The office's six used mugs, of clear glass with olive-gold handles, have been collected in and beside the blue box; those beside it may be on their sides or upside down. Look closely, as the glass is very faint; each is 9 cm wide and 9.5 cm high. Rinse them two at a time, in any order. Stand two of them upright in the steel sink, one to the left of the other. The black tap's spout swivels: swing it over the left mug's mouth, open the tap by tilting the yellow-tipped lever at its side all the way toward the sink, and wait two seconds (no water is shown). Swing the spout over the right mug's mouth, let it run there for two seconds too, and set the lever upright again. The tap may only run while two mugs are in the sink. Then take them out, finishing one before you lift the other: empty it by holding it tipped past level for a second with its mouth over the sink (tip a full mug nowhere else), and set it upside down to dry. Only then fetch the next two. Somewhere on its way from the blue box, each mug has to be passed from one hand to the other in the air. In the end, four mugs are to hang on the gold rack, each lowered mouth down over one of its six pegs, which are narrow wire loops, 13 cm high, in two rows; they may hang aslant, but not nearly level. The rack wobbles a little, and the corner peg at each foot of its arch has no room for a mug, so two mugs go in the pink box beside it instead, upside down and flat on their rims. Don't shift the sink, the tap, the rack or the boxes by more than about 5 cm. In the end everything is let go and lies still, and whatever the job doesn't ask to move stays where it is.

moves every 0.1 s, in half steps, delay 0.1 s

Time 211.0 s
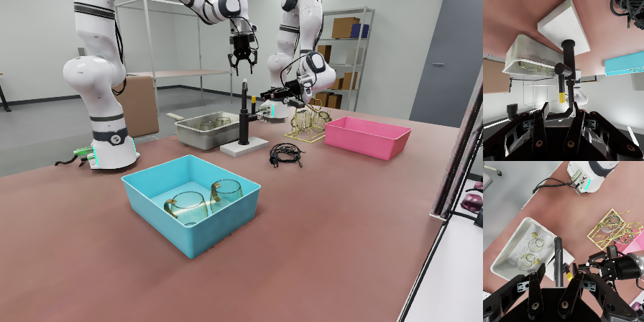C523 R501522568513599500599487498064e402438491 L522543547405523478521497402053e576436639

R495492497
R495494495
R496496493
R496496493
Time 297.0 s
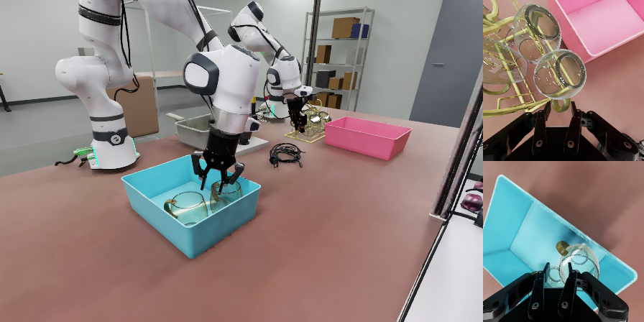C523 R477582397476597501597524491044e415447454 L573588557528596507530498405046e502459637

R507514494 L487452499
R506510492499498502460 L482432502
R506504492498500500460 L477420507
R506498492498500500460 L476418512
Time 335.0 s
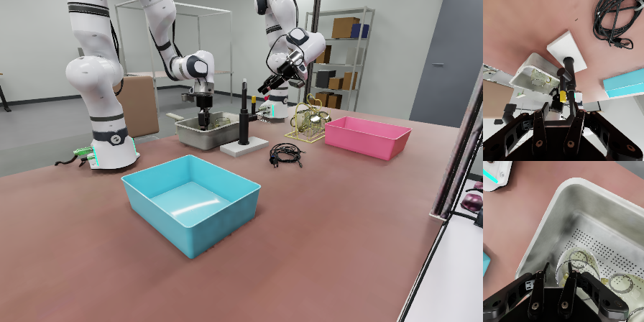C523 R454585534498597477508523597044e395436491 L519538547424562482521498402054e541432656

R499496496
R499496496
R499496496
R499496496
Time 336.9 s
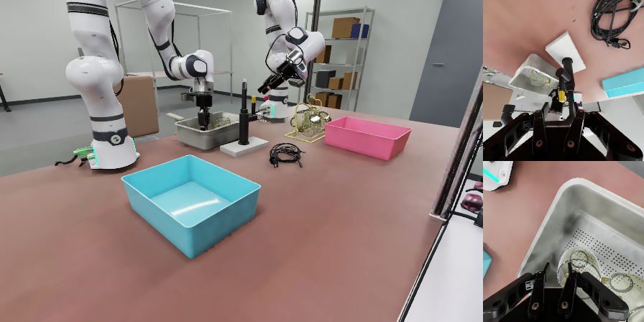C523 R454584534498597477508523597044e393435491 L519538546425563482521497402054e540432656

R502460510
R505438513
R510416516497504497500
R513404520497510497500
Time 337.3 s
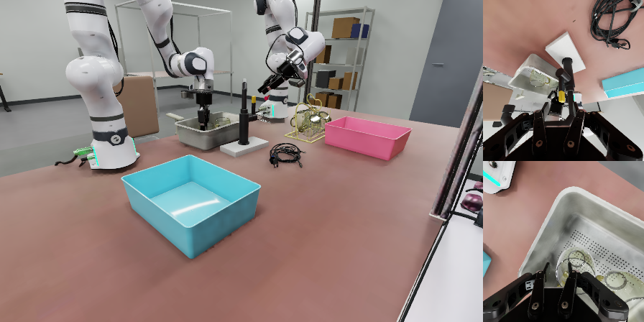C523 R453581535498598479509521597044e390435491 L519538546425563482521497402054e540432656

R518400525499516494500
R519402528501522494500
R524406531503530493500
R527410535503538493500
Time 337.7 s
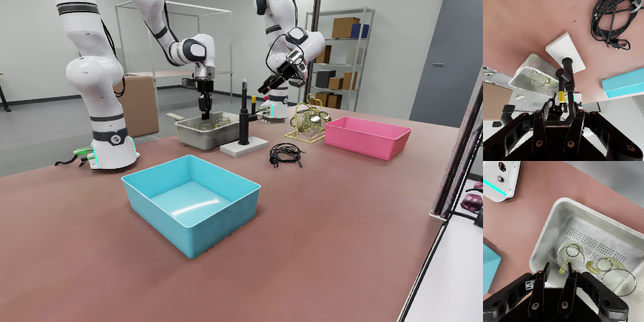C523 R456567539499598480517519597044e380433491 L519538546425563482521497402054e540432656

R531414536504548493500
R533416537504554493500
R537418536504556493500
R541418534506556490500
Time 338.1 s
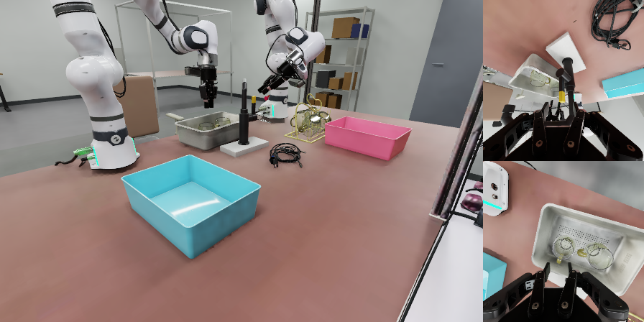C523 R461553546501599485540514591044e376433491 L519539547425563482521497402054e540432656

R545418533506558490520
R544418531506558492520
R548420530506558492519
R550422529506558492507
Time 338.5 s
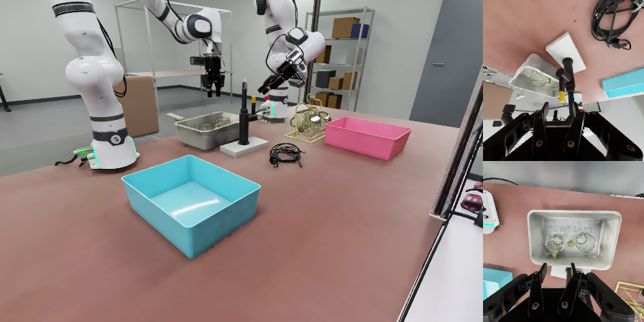C523 R466544550503599488560508580061e375433491 L519538547425563482521497402054e540432656

R556426528506558492500
R558430530507558494500
R566436530507558494500
R573444530507558496500
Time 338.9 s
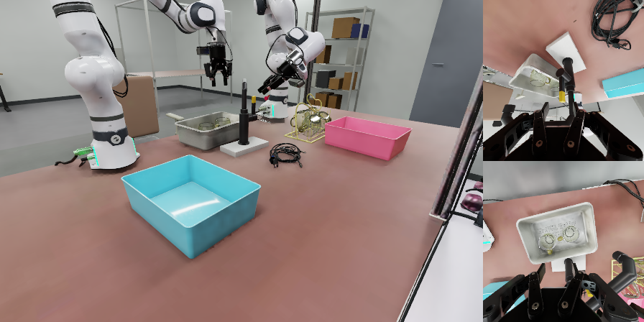C523 R473532555507599492579499561064e376433491 L519538547425563482521497402054e540432656

R584456534507558496500
R592466534507558496500
R596478533505556497500
R592486532505550497500
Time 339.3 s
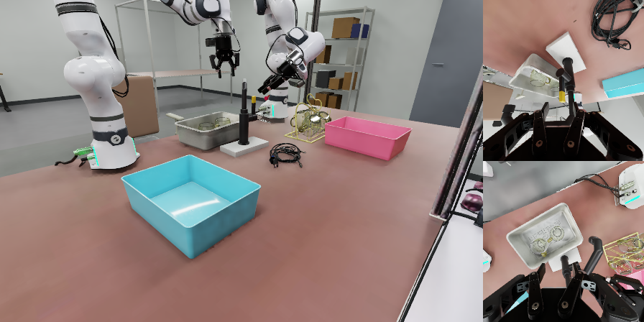C523 R481523560511599496592492538064e381433491 L519538547425563482521497402054e540432656

R580494525504542499500
R571500521502536500500
R563502516500532500500
R557504514500530498500
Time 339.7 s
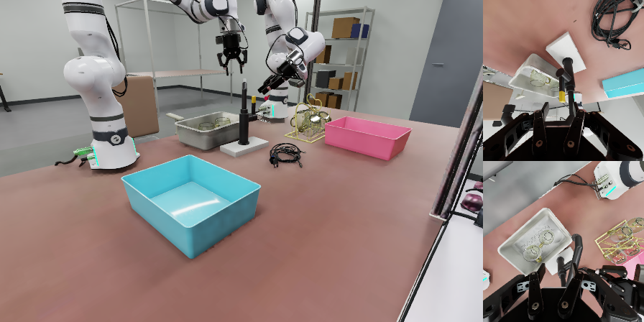C523 R490521565513599498597488519064e390435491 L519538547425563482521497402054e540432656

R552504511498526499500
R547506509498524500500
R541506507498520500500
R541508507498518500500
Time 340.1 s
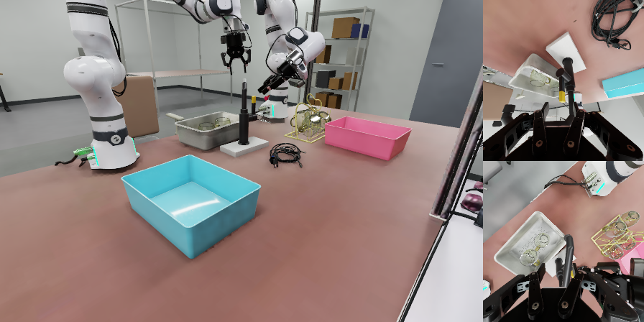C523 R494520567514599498599486510064e394436491 L519538547425563482521497402054e540432656

R541508507498518500500
R541508507496520499500
R538510504496516501500
R533510501496514501500
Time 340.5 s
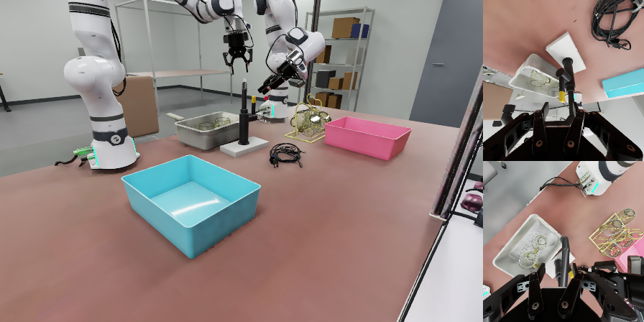C523 R496520568515599499599485506064e396436491 L519538547425563482521497402054e540432656

R530512497496510501500
R527510494494510501500
R527510494494510501500
R527510494494510501500
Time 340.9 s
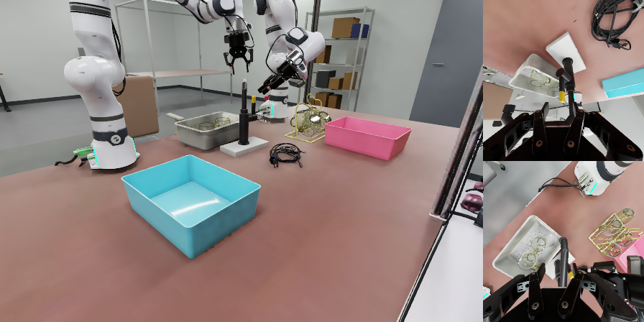C523 R497520568515599498599485504064e398437491 L519538547425563482521497402054e540432656

R524510498496508501500
R518510500
R510508500
R504504499
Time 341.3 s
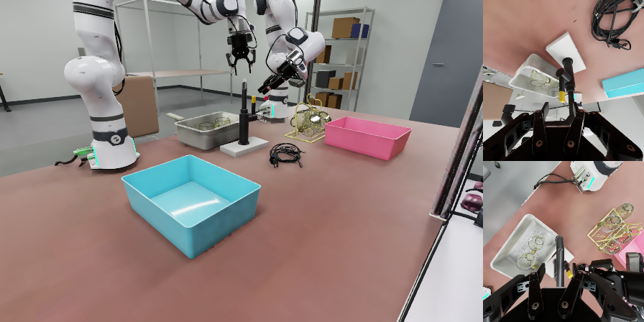C523 R500521568514599496599486502064e401438492 L519538547425563482521497402054e540432656

hold
R496494499
R495494497
R495496495
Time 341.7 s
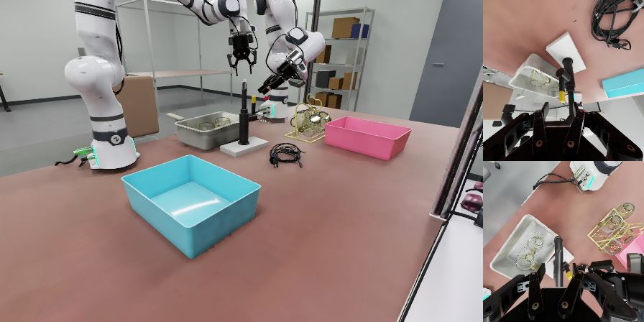C523 R500522568514599496599486501064e402438492 L519538547425563482521497402054e540432656

R497496495
R496496493
R496498493
R496498493
R496498493
R497498495
R497500495
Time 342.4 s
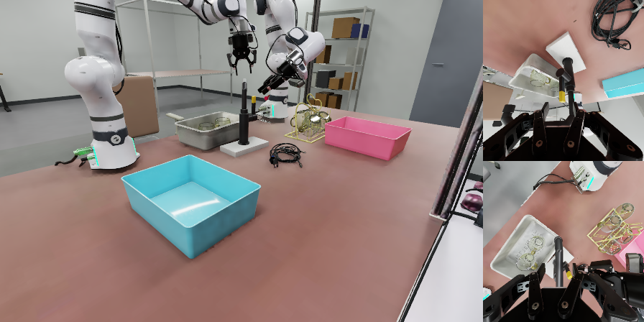C523 R500521568514599496599486501064e402438492 L519538547425563482521497402054e540432656

R497502495
R497504497
R500504498
hold
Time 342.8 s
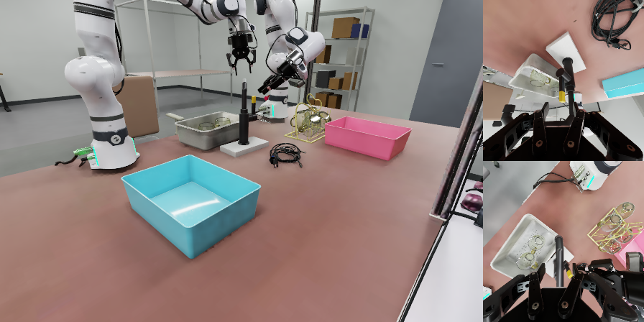C523 R500521568514599495599486501064e401438492 L519538547425563482521497402054e540432656

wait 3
R502504501
R503510503
R505526503
R506538501
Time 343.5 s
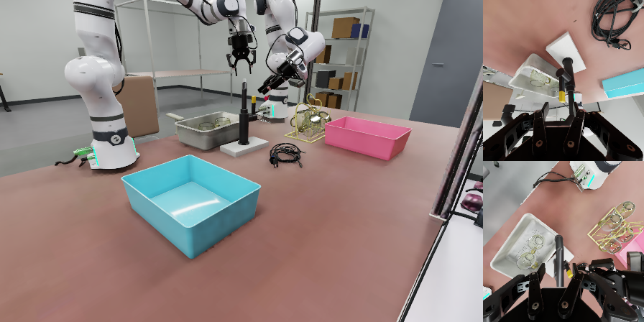C523 R500522567514599495599486501064e401438492 L519538547425563482521497402054e540432656

R510552500
R515562501
R515564505
R516564509
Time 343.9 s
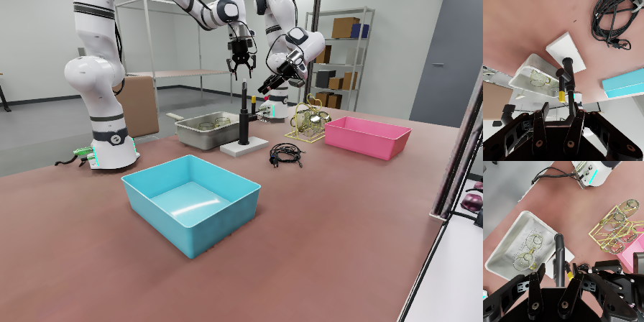C523 R500528566515599495599485502064e402438491 L519538547425563482521497402054e540432656

R515554511
R515542513
R513528513
R512518516
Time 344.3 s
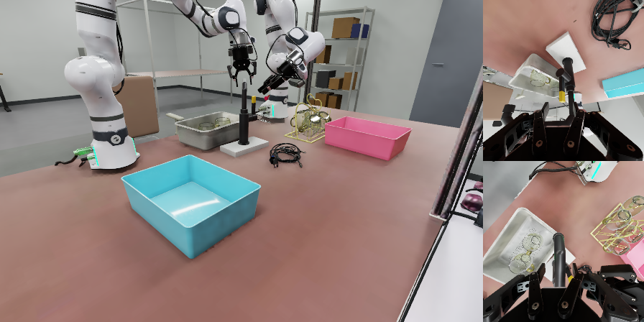C523 R501535565515599495599486502064e404439491 L519538547425563482521497402054e540432656

R510512516
R509512514
R509512514502502501464
R509512514502502501464
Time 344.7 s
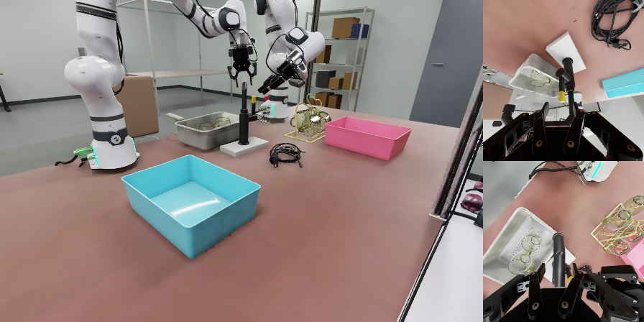C523 R501535565515599495599485501064e405439491 L519538547425563482521497402054e540432656

R509512514502500501464
R508508515502500501480
R505502513
R503496512
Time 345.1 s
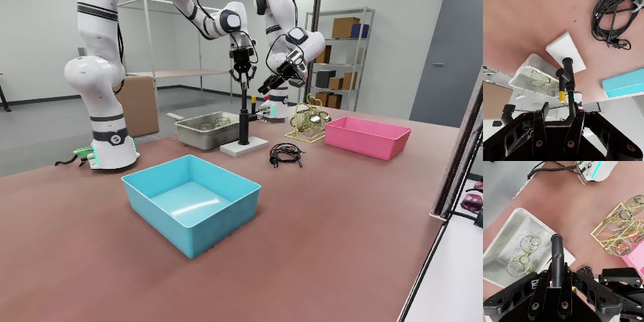C523 R502537566514599496599486501028e406440491 L519538547425563482521497402054e540432656

R502494508
R499496502
R498498499
R497498497
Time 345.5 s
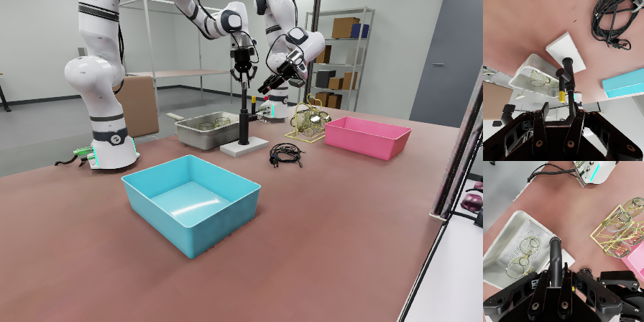C523 R503536567514599496599486501028e407440492 L519538547425563482521497402054e540432656

R497498495
R497500495
R497500497
hold
R491498498500494500500
R487498497500490500500
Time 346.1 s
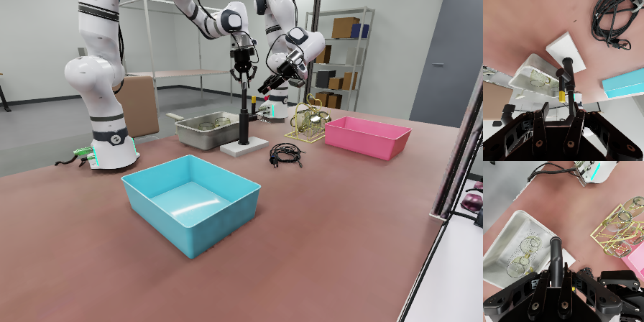C523 R502536567514599496599486501028e407440492 L519538547425563482521497402054e540432656

R470498495500474500500 L496504499
R455500490500460500500 L491506498
R440500481500450500500 L481516496
R427498476502446500500 L470526493
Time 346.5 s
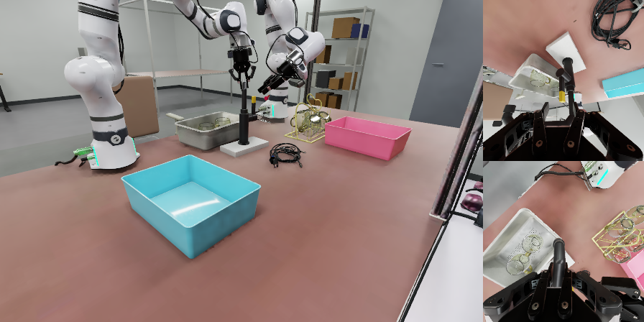C523 R500536568514599497598487513028e406440492 L519538547425563482521497402054e540432656

R419498470502446500500 L460536489
R422498465501452498500 L456542488
R434498464501460498500 L460540489
R446498463501468496500 L467536489
